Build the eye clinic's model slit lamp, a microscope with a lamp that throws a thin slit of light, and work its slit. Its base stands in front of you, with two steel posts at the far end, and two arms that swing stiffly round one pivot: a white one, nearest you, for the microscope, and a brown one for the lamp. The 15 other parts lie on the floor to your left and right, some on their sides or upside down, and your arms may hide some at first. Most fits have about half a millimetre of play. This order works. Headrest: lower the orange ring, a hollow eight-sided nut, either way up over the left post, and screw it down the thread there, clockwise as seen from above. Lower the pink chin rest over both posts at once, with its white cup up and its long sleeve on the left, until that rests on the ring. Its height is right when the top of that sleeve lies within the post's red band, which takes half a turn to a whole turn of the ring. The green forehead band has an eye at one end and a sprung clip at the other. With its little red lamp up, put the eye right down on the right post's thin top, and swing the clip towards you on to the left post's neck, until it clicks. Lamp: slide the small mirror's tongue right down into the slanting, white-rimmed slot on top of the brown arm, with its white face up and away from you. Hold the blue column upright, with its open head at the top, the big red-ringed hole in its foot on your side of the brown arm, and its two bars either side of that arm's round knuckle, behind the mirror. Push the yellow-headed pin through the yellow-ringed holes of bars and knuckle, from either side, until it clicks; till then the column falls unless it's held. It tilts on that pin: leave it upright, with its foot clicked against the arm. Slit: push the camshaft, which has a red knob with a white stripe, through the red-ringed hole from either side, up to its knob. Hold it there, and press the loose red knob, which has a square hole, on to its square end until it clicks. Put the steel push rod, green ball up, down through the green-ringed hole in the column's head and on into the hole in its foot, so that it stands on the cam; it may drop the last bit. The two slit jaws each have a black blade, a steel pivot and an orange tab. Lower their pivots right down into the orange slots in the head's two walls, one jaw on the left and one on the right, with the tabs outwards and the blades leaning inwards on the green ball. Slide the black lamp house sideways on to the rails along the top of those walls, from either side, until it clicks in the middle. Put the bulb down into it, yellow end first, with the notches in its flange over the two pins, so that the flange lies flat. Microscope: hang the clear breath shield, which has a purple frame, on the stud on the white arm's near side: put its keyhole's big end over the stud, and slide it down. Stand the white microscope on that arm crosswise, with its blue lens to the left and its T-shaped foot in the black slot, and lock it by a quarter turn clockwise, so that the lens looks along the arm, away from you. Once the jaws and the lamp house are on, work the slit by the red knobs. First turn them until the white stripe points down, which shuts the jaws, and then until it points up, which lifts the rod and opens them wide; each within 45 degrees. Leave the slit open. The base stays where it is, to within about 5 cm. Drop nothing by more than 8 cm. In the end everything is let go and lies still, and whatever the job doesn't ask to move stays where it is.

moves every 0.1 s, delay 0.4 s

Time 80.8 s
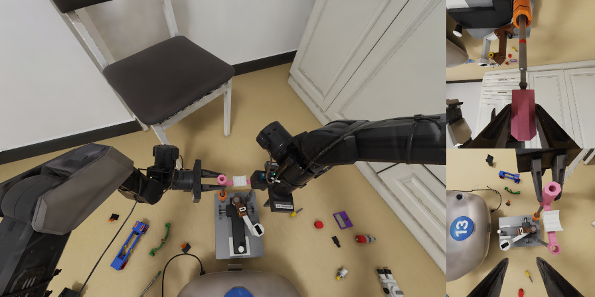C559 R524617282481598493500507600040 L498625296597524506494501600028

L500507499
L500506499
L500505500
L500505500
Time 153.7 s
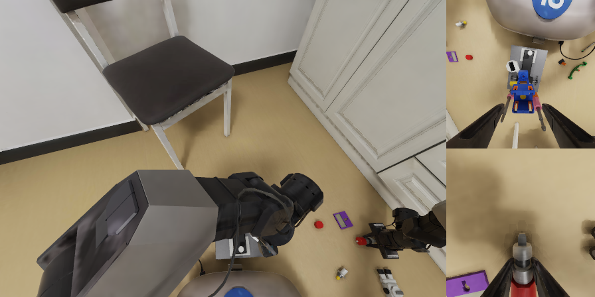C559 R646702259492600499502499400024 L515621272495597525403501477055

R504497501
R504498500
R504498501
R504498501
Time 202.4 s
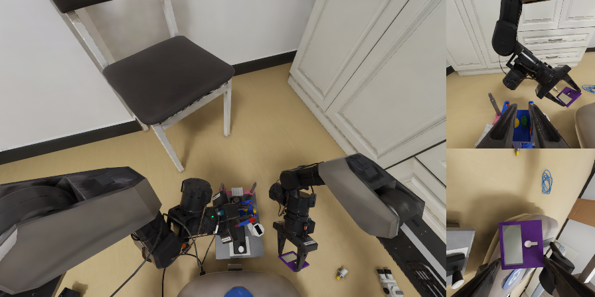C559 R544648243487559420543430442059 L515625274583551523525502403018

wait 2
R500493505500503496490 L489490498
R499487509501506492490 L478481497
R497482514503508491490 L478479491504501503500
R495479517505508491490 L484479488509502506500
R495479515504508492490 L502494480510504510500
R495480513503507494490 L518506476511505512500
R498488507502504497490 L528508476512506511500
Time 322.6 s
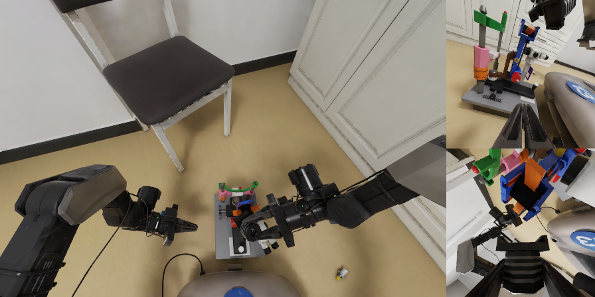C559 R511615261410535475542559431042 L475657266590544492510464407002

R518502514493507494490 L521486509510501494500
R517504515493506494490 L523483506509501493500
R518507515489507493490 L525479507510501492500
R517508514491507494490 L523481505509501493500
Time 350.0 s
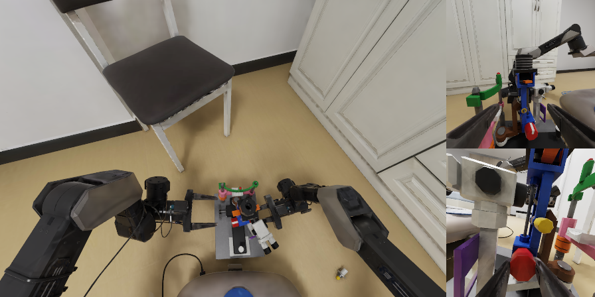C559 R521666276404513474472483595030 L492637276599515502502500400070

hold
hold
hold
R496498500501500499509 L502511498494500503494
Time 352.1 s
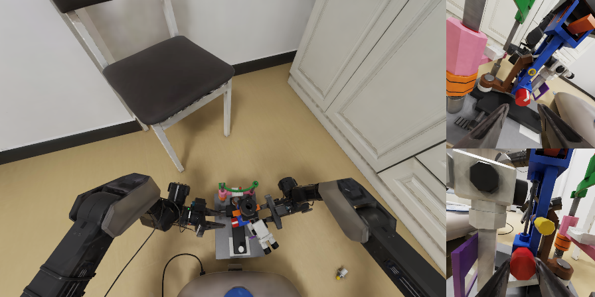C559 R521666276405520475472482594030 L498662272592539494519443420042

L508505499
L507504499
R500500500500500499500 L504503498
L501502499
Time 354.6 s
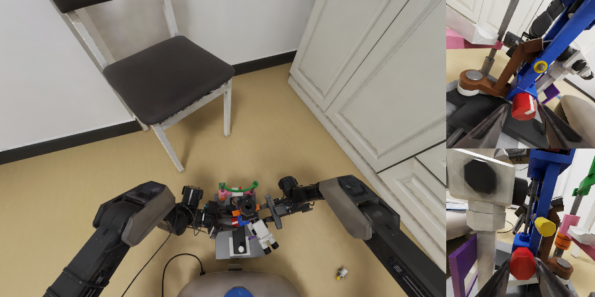C559 R521666276406524475471483594030 L507667271592539493519442421036

R499501499 L501497502501500500490
R498501498 L502495504
R497502497499499500500 L503494505502499500490
R496502496 L503495504
R495502495499499501500 L504494504
R494500496 L504495502
R492498496 L504496501
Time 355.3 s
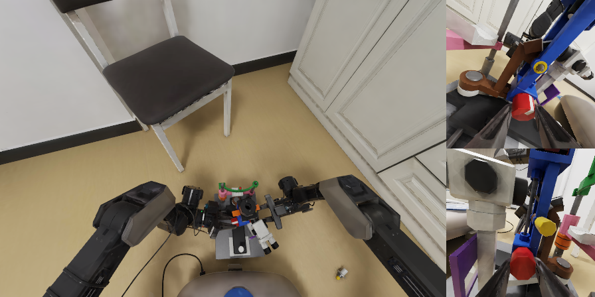C559 R521666276406524475471483594030 L507667271592539494519442421030

R492498496 L505496501
R493499496 L504496501
R493499496 L504496501
R493499496 L505496501
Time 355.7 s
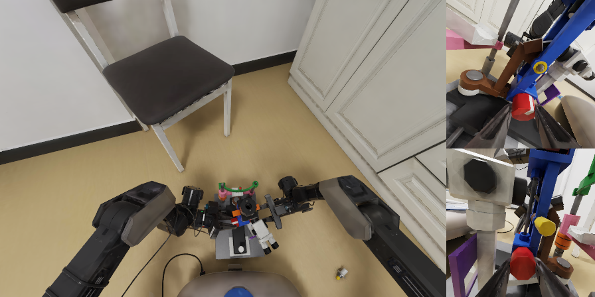C559 R521666276406523475471483594030 L507667271591540494521442421030

R493499495 L504496501
R493500495 L504496501
R493499495 L504496501
R493499496 L504496501
R493499496 L504497501
R494499495 L504497501
R494499496 L504497501
R493499496 L504497501
R494499495 L503497501
R494499496 L504497501
R493499496 L504497501
R496500497 L502498501
R499500499 L500499501500500500490
R501501501 L498501500500500501490
R503501502 L497501500499500502490
R503501502 L497501500
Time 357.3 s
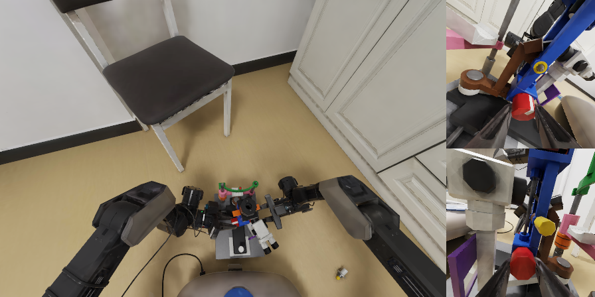C559 R521666276406523475471483594030 L507667271591540495521442422030

R503501501500501500514 L497501500
R503502501501501500508 L497501500
R503501501 L497501500
R504501502 L496502500
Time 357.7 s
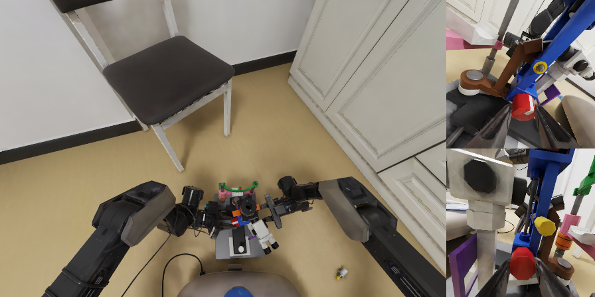C559 R521666276406523474470483594030 L507667271591541494522442421030

R504501502 L496501500
R504501502 L497501501
R503500501 L498501500
hold
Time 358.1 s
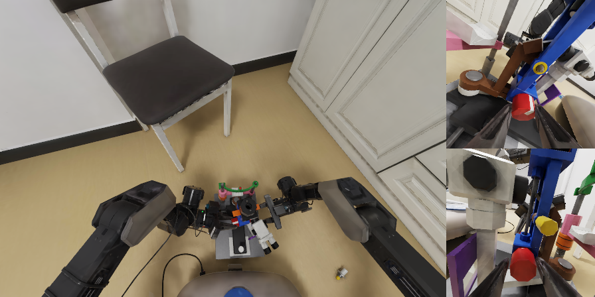C559 R520667276406523474470483594038 L508667271591542494522442421030

hold
hold
hold
R500500500500500500476
R500500500500500500476
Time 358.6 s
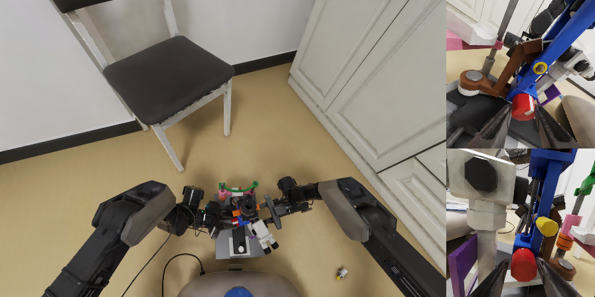C559 R520666276406523474470483594038 L508667271591542494522442421030

R500501500499500500485
R500501500499500500485
R500500500500500500485
R497498500 L502499500501500499490
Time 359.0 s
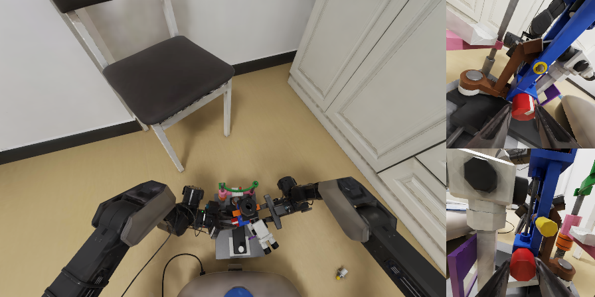C559 R520666276406523474470483594030 L507667271591542494522442421030

R495497500501500500490 L504498500
R494496500 L506497500501501499490
R495496501501499501490 L504497501
R495497501 L504496501
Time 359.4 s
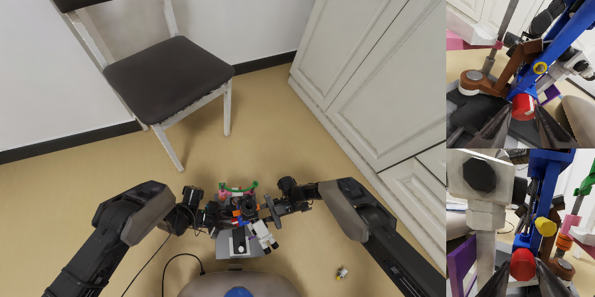C559 R520666276406523474470483594030 L507667271591542494522442421030

R494498500 L505496501501501499490
R495499498 L504496502
R496500497499500501490 L504497502
R497500498 L504497501
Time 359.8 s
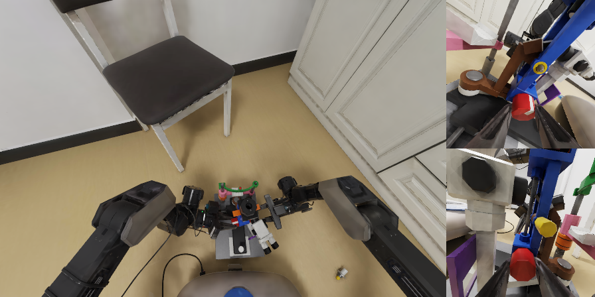C559 R520666276406523475470483594030 L507667271591541494521442421030

R497499498 L504497502
R497499498 L504496502
R497499498 L503497502
R497499498 L503497501
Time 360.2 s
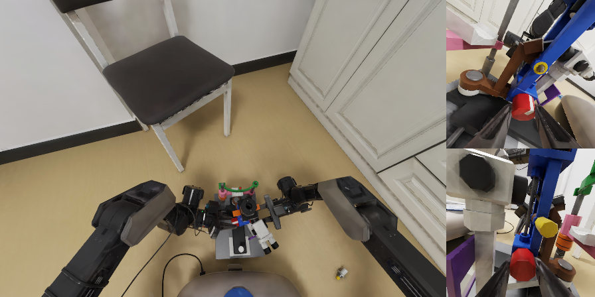C559 R520666276406522475471483594030 L507667271591541494521442421030

R497499498 L503497501
R497499498 L503497501
R497499498 L503497501
R497499498 L503497501
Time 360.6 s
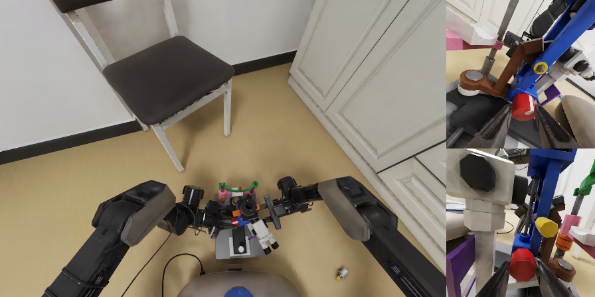C559 R520666276406522475471483594030 L507667271591541494521442421030

R497499498 L503497501
R498500498 L502498501
R498500498 L502498501
R497499499 L502498501
R498499499 L502498501
R498499499 L502498501
R498499499 L502498501
R498500499 L502498501
R498500499 L502498501
R501501501501500499490 L499502499500500500490
R505502504 L496506497498499502490
R505502503500501499514 L496506497498500501514
R504502503500501500510 L497505497498500501514
R505502503501501500507 L496506497498499502510
R507503504 L491510496497498504500
R507503504 L491510496497499504500
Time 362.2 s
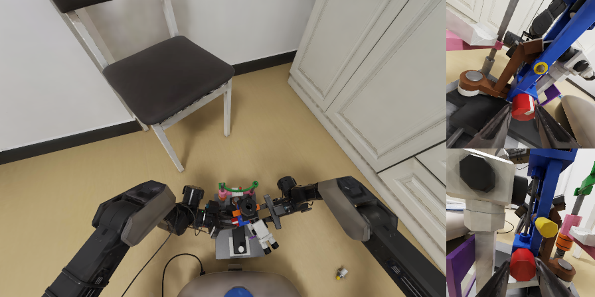C559 R520666276406523474470483594031 L508667271591541494521442421031

R507502505 L491510496497499503500
R507502504 L492508497497499503500
R511503505500502497500 L493507497493496500500
R513502505500501496500 L493507498490493498500
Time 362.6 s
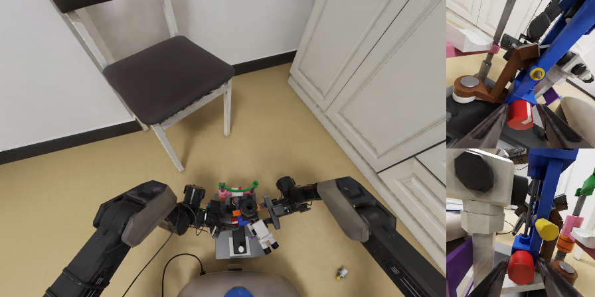C559 R519666275406522474470482594039 L509666271592540494519443420042

R513502504500501496500 L495506498490493497500
R513501506501501496500 L496507494488494497500
R511500506501501497500 L497505495488494496500
R511500505500501497500 L497504497489494496500
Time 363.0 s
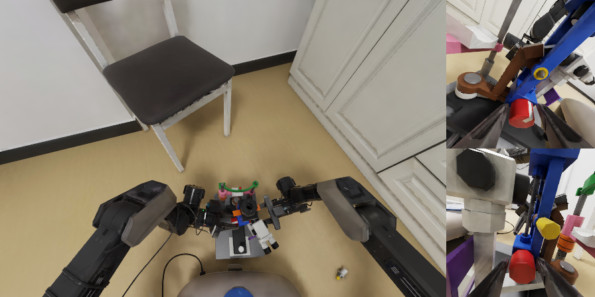C559 R519667275406523474470483594039 L508666272592539495522439424042

R510500504501501497500 L497505497489494497500
R509500504 L497505496489494497500
R507500504 L498504496489494497500
R505500504 L497505496489494497500
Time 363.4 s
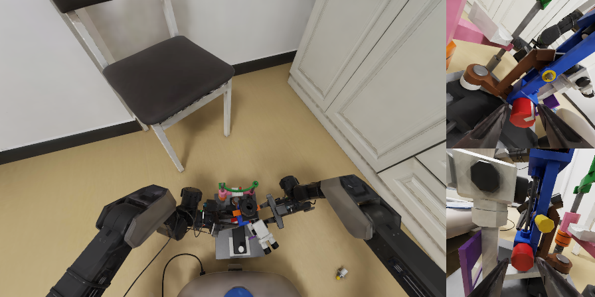C559 R523667276407527474469483594039 L508666272594533498524426437042

R504500503501500499467 L497505496489494496500
R504501502501500499467 L497505496489494496500
R503501502500501499480 L499505495489494497500
R503501502 L501505494489494497500
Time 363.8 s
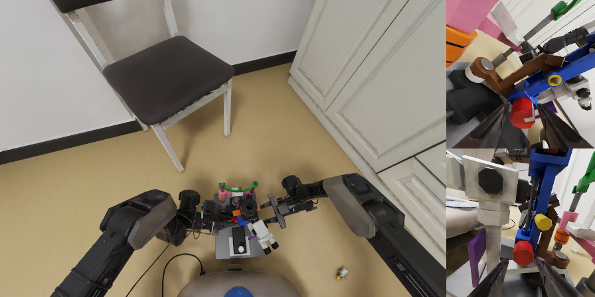C559 R524667276407528475469483594039 L508666272596528502525416451042

R503500502 L501504495490494497500
R502500502 L500504497490494497500
L500503496489494496500
L499503497489494496500
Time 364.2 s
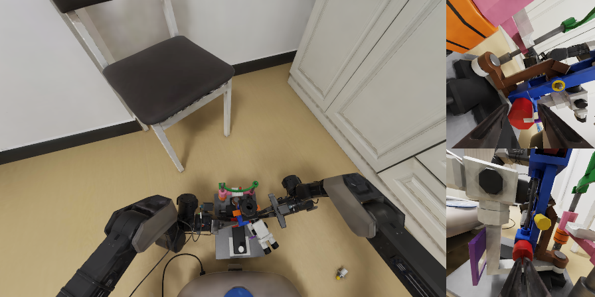C559 R525667277408529475469483594003 L508666272597522507523409467042

L499504496494497498500
L499505495
L499503497
L500502498
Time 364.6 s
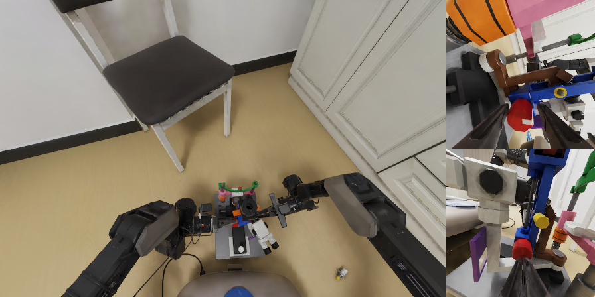C559 R525667277408529475470483594002 L508666273598518513520403483042

L500502499
L500502499
L500502499
hold
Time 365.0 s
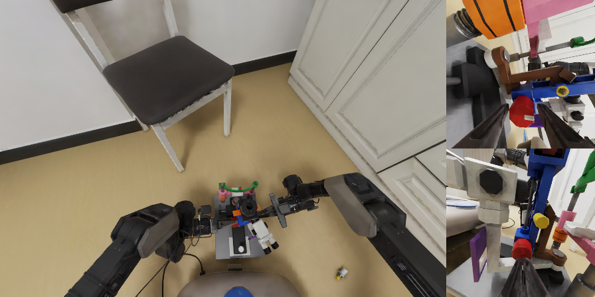C559 R525667277408529475470483594002 L508667272597517514519403487042

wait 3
R497499499501499501500 L498498502
R495498499 L496497504500501501500
R494498499 L496497504
R495498498500500502500 L498497502
R496498498 L499498502501501501500
R497499497
R497499498 L499499502
R497499498 L499498502
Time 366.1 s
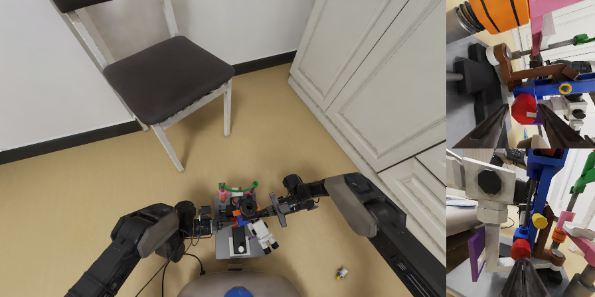C559 R525667278407529476470482594002 L508667271597518513520403488042

R496500498500501501500 L499498502
R497500497 L499498502
R499501496 L499498502
L499499501500500500484
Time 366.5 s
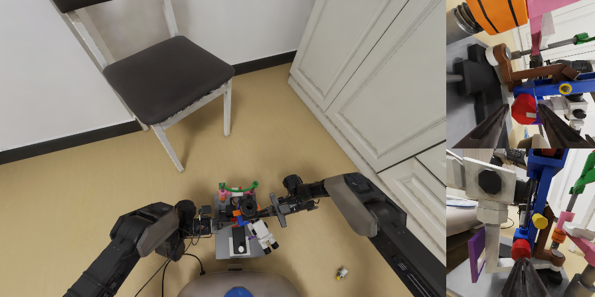C559 R525667278407529476470482594002 L508667271597519512521403487042

L499500501500500500484
L499500500500500500491
L499500500500500500495
L499500500500500500495
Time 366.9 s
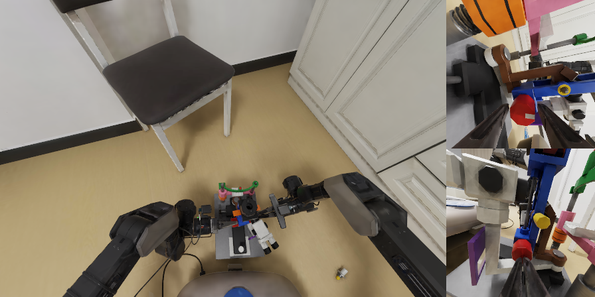C559 R525667277407528477472482594002 L508667271597519512521403487039

L499500500500500500495
L500500500509502501505
L500500500519503502500
L500500500530506503500
L500500499539508504500
L501500499541508505500
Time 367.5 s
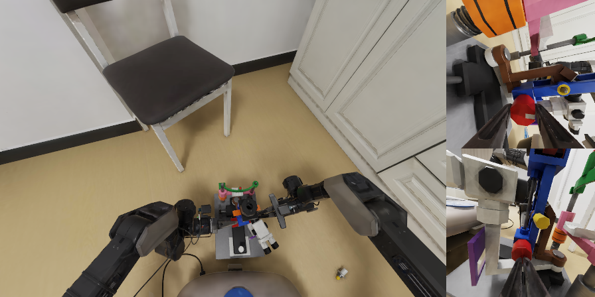C559 R525667277407528477472482594002 L508667271597519512521404484032

L501500499542508505500
L501500499542508505500
L501501498541508505500
L502501498541508505500
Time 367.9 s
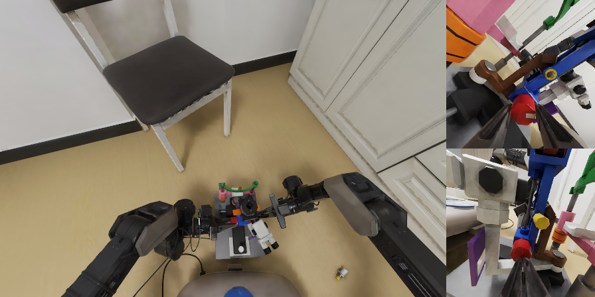C559 R524667277407528477472482594002 L507667272597519512523424439031

L502501498542509505500
L501500499542509505500
L501500498541508505500
L502501498541508505500
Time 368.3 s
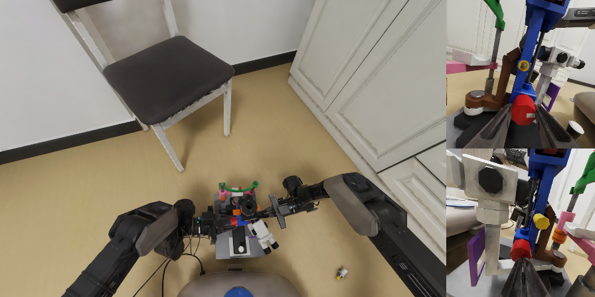C559 R524667277407528477472482594002 L507667272597519512517478404030

L503501498542508505500
L503500498542508505500
L503500498542509505500
L503500498542509505500
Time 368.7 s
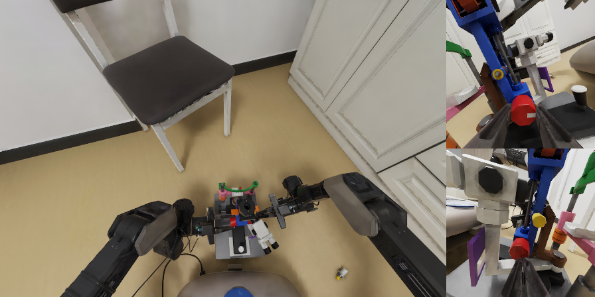C559 R524667277407528477472482594002 L506667272597519512504541409031

L503500498541508505500
L503501498532506504500
L503501498523505503500
L503501498512503502500
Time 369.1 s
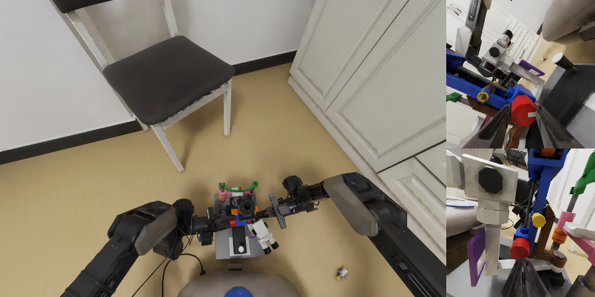C559 R524667277407528477472482594002 L506667272597519512489588453032

L504500498
L503500498
L503501497
L503501497
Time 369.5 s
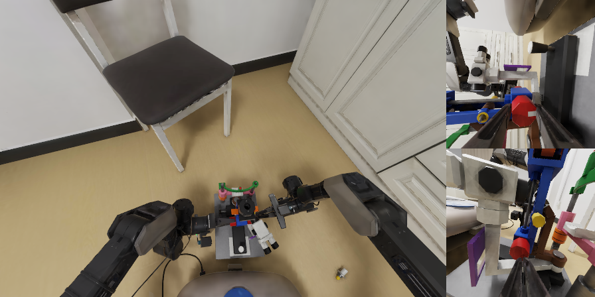C559 R524667277407528477472482594002 L506667272597519512482598495032

L503501498
L503501498
L503501498
L503500498
L503500499
L502500499
hold
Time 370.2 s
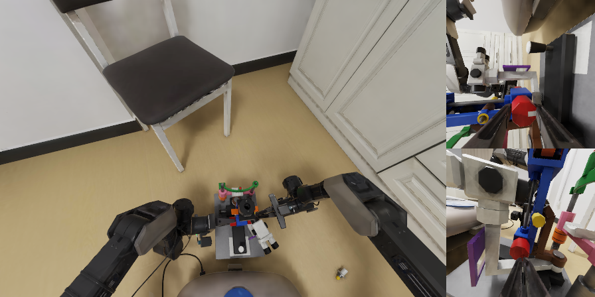C559 R524667277407528477472482594002 L506667272597519512481598496032

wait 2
L501499500491498498500
L501499500483497497500
L500499501472495496500
L499499501463493495500
L499499501461492495500
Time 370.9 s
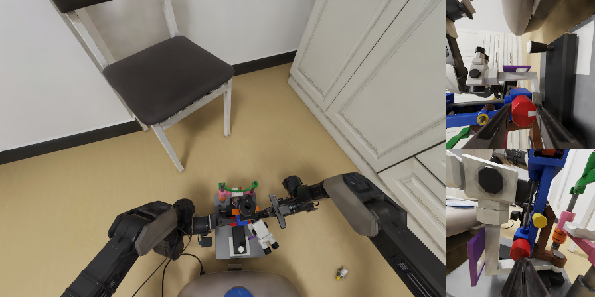C559 R524667277407528477472482594002 L507667272597519512481598493032

L498499502461492495500
L497500503460491495500
L497500503460491496500
L497500503461491496500
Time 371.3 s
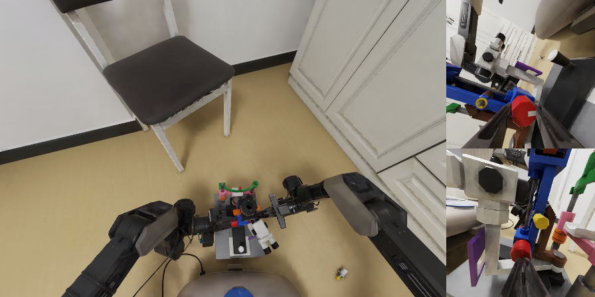C559 R524667277407528477472482594002 L508667272598519512489586450032

L496501503461492496500
L496501503461492495500
L495501503460491495500
L495500503461491496500
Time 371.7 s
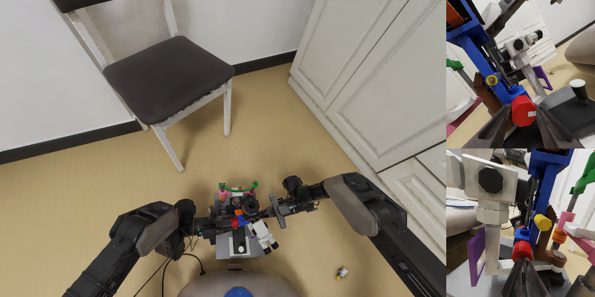C559 R524667277407528477472482594002 L508666271598519511503542409033

L495501503461491496500
L495501504460491495500
L495501504461491495500
L495500504461492496500
